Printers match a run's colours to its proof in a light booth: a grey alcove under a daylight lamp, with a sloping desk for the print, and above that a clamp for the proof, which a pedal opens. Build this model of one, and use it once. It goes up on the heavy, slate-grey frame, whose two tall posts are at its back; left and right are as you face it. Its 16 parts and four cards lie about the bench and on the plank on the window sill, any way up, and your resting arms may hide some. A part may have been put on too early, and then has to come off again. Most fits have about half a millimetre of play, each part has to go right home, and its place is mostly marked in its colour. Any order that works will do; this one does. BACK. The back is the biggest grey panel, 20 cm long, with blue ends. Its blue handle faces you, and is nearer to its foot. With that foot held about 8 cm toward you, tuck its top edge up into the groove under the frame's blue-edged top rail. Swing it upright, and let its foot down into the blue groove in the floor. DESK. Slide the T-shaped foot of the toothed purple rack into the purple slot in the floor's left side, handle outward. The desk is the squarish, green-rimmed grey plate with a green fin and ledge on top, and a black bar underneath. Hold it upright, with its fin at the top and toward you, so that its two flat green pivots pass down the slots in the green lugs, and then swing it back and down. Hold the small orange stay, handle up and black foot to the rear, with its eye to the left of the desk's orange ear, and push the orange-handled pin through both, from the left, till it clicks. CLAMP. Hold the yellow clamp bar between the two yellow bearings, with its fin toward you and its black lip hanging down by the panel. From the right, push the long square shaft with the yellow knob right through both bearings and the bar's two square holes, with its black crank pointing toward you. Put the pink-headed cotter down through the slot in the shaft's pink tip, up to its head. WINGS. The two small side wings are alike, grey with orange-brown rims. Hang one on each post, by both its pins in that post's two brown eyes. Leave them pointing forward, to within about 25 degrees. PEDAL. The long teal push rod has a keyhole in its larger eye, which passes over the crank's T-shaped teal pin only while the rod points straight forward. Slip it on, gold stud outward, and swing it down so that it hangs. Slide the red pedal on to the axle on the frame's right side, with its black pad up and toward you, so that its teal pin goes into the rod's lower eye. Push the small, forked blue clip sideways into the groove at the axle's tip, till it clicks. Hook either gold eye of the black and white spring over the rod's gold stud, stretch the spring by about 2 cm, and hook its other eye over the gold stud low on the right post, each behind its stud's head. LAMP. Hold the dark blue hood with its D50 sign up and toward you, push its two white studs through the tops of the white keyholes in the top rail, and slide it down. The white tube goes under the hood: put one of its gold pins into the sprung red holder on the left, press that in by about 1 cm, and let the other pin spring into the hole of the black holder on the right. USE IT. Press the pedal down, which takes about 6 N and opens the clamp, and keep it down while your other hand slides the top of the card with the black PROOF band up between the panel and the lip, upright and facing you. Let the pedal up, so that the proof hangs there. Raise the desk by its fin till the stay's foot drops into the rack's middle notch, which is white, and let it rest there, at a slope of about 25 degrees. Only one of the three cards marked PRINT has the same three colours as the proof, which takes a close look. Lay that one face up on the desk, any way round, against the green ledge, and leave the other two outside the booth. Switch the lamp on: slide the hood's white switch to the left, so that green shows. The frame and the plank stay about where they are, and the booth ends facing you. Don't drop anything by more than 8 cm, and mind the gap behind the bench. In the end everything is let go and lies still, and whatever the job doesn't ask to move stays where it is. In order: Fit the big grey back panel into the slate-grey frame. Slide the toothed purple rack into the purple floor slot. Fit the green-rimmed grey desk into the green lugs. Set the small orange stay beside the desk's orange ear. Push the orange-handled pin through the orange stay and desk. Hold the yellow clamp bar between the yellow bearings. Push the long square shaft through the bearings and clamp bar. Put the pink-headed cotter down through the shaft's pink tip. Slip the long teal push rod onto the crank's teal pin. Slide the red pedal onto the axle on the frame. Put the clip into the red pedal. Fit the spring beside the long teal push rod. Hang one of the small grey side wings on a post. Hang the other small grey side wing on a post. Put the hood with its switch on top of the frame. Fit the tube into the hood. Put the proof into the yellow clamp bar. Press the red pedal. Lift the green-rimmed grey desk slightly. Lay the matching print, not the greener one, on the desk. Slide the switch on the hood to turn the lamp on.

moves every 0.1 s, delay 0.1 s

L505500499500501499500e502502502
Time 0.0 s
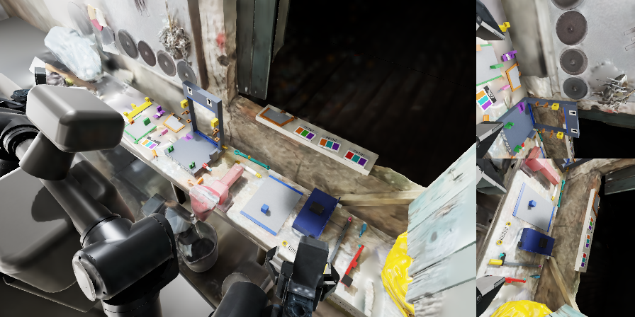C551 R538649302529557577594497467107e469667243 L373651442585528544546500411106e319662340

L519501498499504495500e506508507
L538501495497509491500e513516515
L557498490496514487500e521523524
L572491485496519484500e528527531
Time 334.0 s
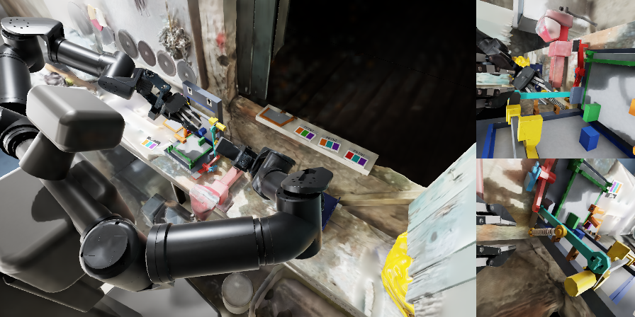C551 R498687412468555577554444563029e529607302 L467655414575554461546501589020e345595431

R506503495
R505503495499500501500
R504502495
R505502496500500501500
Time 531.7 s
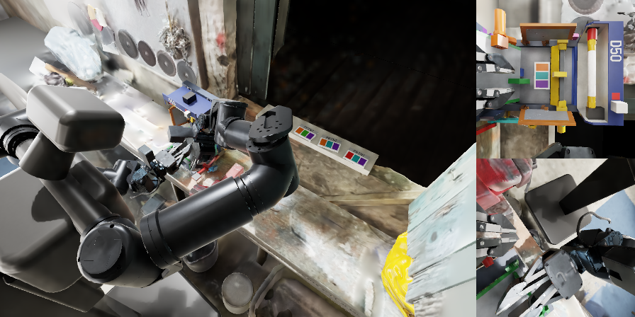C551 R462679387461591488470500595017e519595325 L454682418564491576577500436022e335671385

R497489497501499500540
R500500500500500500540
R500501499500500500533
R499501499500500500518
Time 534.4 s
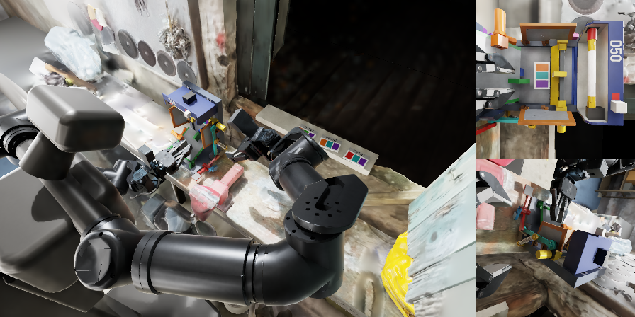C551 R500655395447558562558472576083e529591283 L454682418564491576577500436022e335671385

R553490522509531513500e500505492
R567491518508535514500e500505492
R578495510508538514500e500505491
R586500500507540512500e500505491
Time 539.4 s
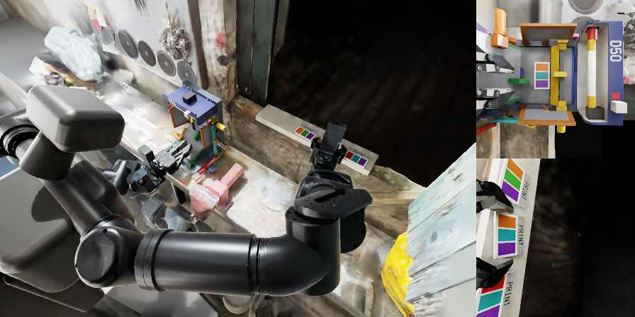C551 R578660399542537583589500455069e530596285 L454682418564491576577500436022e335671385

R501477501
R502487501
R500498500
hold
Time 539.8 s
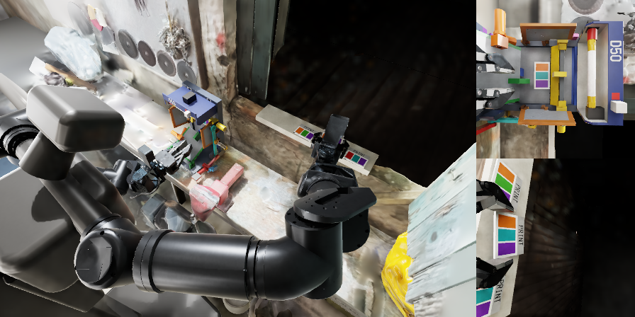C551 R578655399542537583589500455069e529593284 L454682418564491576577500436022e335671385

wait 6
R496495504501497499490e500499500
R482482517502490498490e499496503
R461465533504481495490e498491506
R440447546506473491490e497486510
R421437549506466488490e496482512
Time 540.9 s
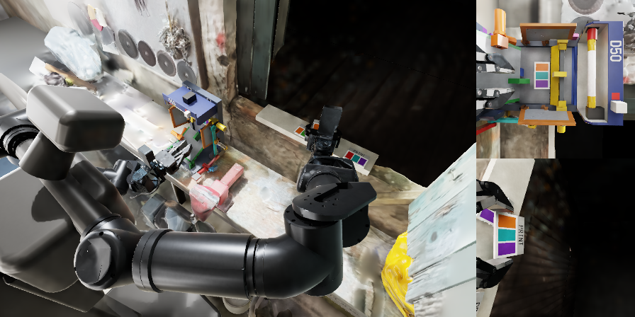C551 R568646408527532591596497473069e529591285 L454682418564491576577500436022e335671385

R406432544504461486490e494479513
R396432532503458483490e493477513
R392437518501457480490e491475513
R394448503499458478490e490474513
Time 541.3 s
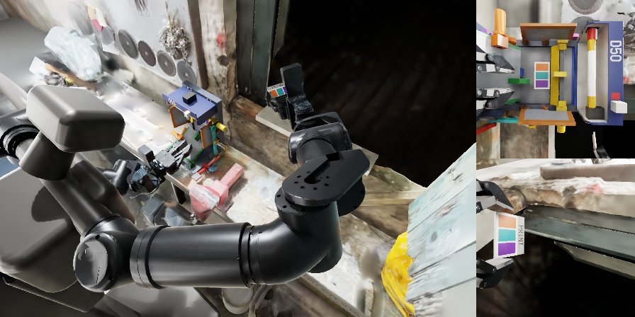C551 R529621422478528593593476529069e527583290 L454682418564491576577500436022e335671385

R402457491497460476490e489474512
R416469482496464475490e488475511
R432476477495469475490e488477509
R448484476494474477490e488480508
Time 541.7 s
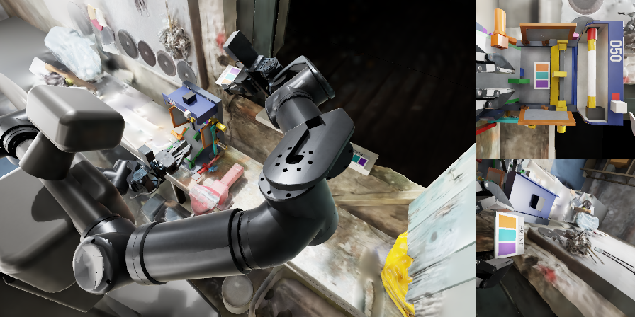C551 R493607416444547568551455573069e522574294 L454682418564491576577500436022e335671385

R462487479496480480490e490483506
R475493484497486484490e492487504
R485496490498492491490e495492502
R494498496499497496490e498497502
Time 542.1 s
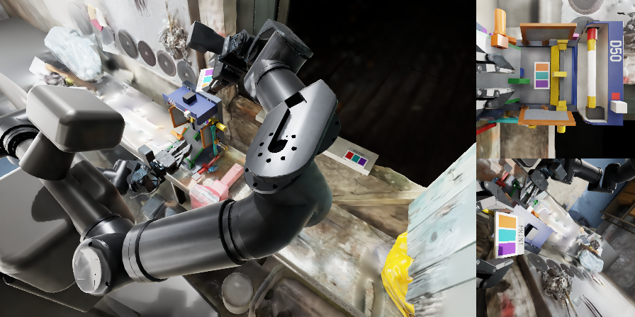C551 R480603409443565550518451585069e519568296 L454682418564491576577500436022e335671385

hold
hold
hold
hold
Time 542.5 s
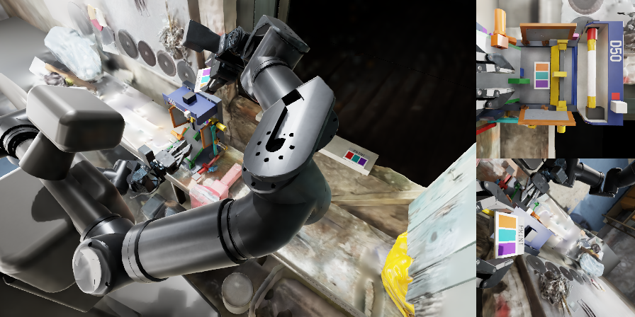C551 R479603408444567549516451586069e519567296 L454682418564491576577500436022e334670385

L492482489501500500540
L483465477501500500540
L479456471500501500540
L479458471499501500531
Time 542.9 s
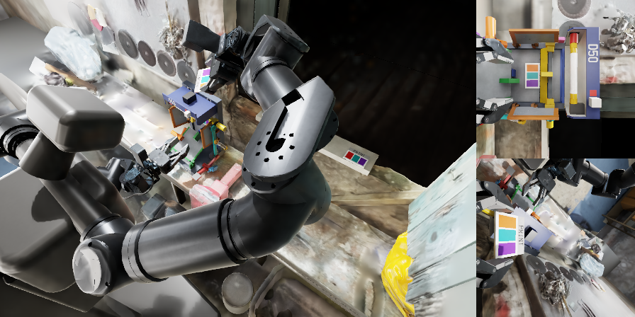C551 R479603408444567549516451586069e519567296 L449673413563490577577501436058e330668385

L479457471500500500520
L478458470500500500510
L487475482
L496493494
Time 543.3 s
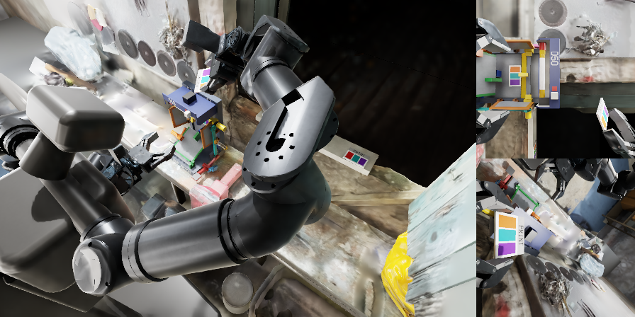C551 R479603408444567549516451586069e519567296 L441656402563490577577501437083e324663385

hold
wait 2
L500499501501501500500e499498502
L500495506505501500500e497494507
L499488514512502501500e495488514
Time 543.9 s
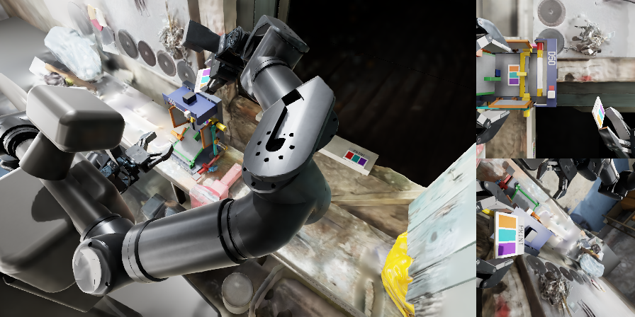C551 R479603408444567549516451586069e519567296 L441655401564489576577501436083e323662387

L500481521519503502500e493481522
L500474525525504502500e491474527
L501466525531506503500e491467531
L503461523536508505500e491459534
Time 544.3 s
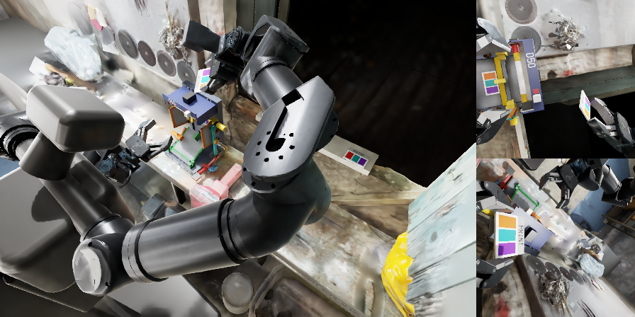C551 R479603408444567549516451586069e519567296 L441647409569470566572522435083e320653395

L506456518540509507500e492451536
L508454512544511509500e494443535
L510453504548513510500e497435532
L513457498551513513500e500429528
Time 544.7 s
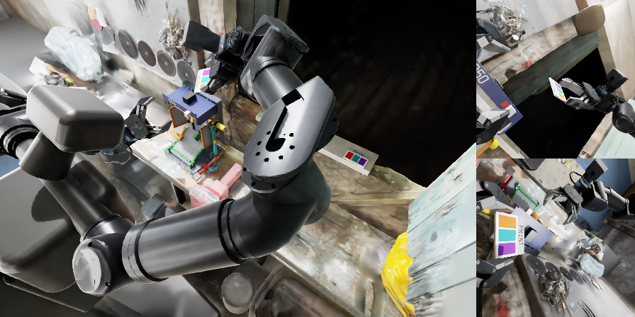C551 R479603408444567549516451586069e519567296 L443630413581450530558564449083e317633408

L515463492553513516500e504424522
L515470487555514518500e508420514
L514477488556513519500e513416506
L516486488556512520500e519416499
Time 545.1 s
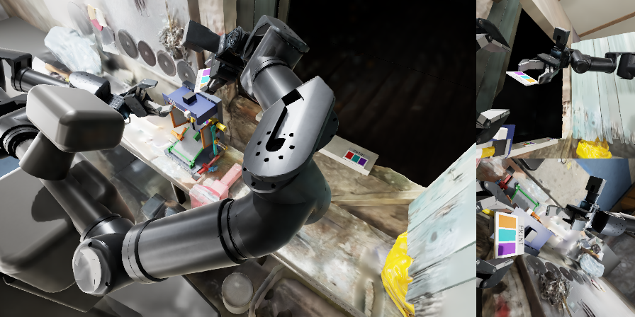C551 R479603408444567549516451586069e519567296 L449618408593470479531595503083e319602415

L515492492557510521500e523420490
L514494497557508520500e525423481
L514491503556507518500e528428473
L514489506554507517500e531435467
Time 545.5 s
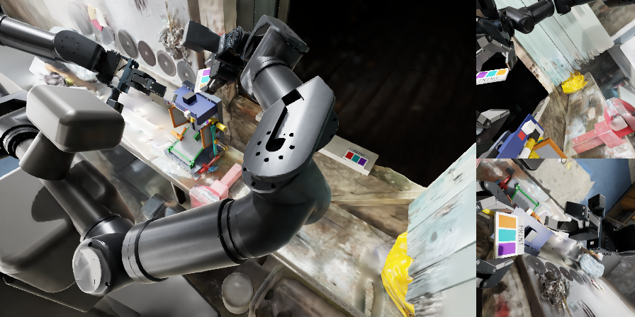C551 R479603408444567549516451586069e519567296 L455617406589525463509570571083e328571411

L516485508552506516500e532442463
L517481508550505513500e532450460
L519477506546505510500e530459460
L519476503541505508500e528467461
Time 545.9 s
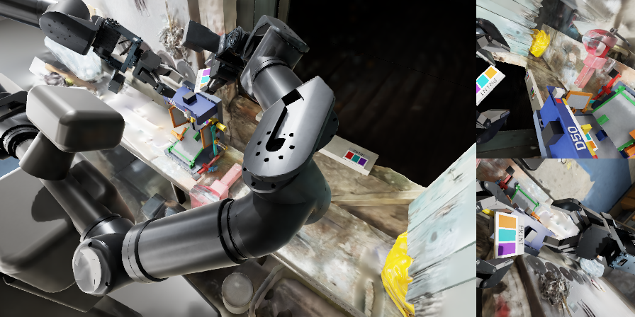C551 R479603408444567549516451586069e519567296 L460612410577563490507507600083e341549397

L519477500536505507500e526474464
L518479497531505505500e523480467
L516481496525504503500e518486473
L512485496518503502500e513491480
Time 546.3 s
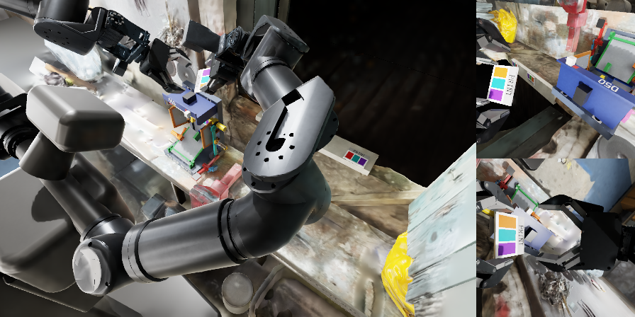C551 R479603408444567549516451586069e519567296 L467604410571569518515461591083e351538384

L507490497510502501500e507495488
L503494499504501500500e502498494
L501496501
L501496501
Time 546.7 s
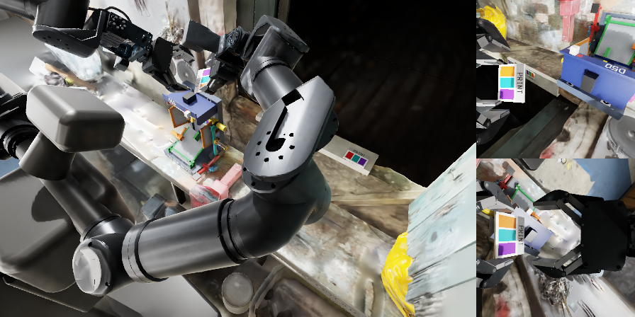C551 R479603408444567549516451586069e519567296 L470602409570567524518451585083e354536379

L501497501
L501497501
L501498501
hold
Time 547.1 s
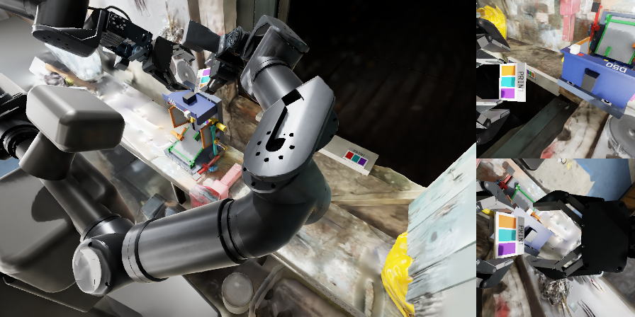C551 R479603408444567549516451586069e519567296 L470602409570567524518451585083e354536379

hold
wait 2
L503502501
L505505502
L506507503
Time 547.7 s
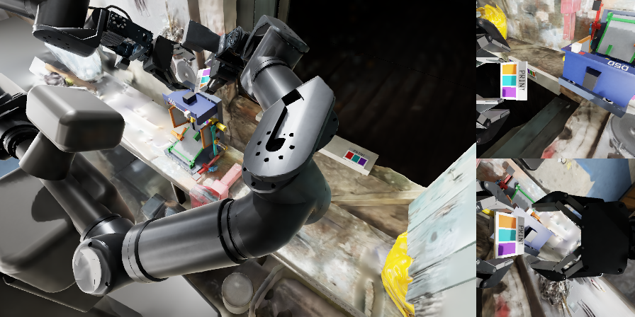C551 R479603408444567549516451586069e519567296 L471601409570567525517450585083e354536379

L505507503500499501500
L505507503
L504506502
L504506501
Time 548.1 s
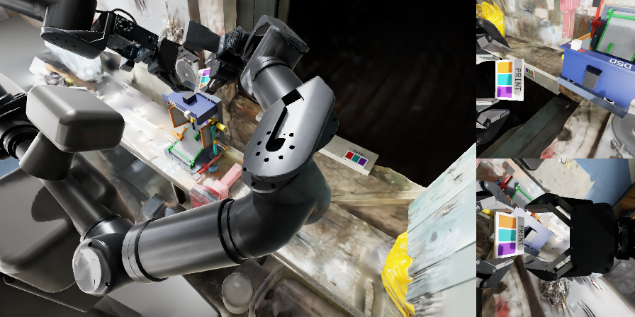C551 R479603408444567549516451586069e519567296 L473603411570567526517450585083e357536380

L503504501e504502510
L503505501e503503511
L504504500
L503504500
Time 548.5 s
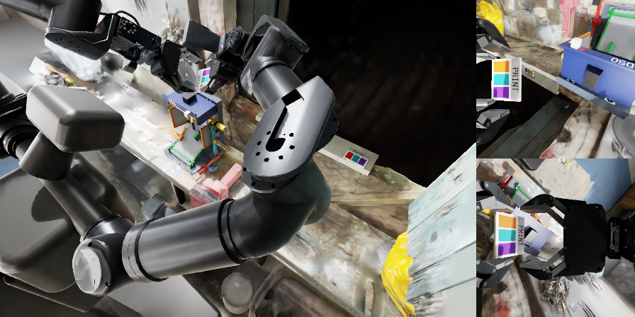C551 R479603408444567549516451586069e519567296 L474605411570567526517450585083e359536383

L503503501
L503504501
L503504501
L503504500
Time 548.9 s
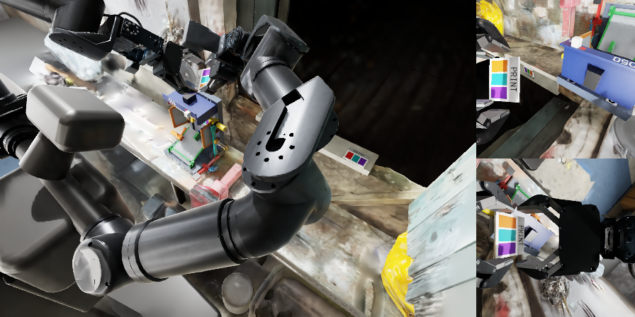C551 R479603408444567549516451586069e519567296 L475606412570567525517450585083e360537384

L503504501
L503504501e503503510
L502503500e502503510
L502503499
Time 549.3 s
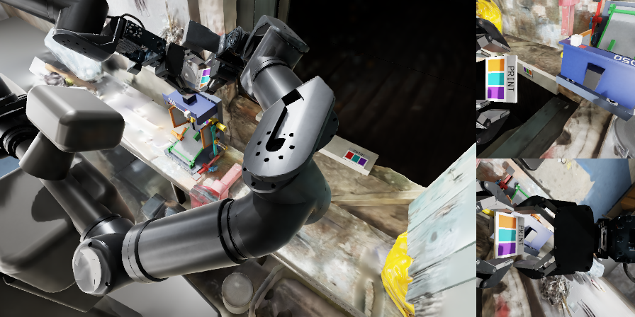C551 R479603408444567549516451586069e519567296 L476607412570567526517450585083e361537385

L502503500
L502502500500500500470
L501502500500500500470
L501502500500500500478
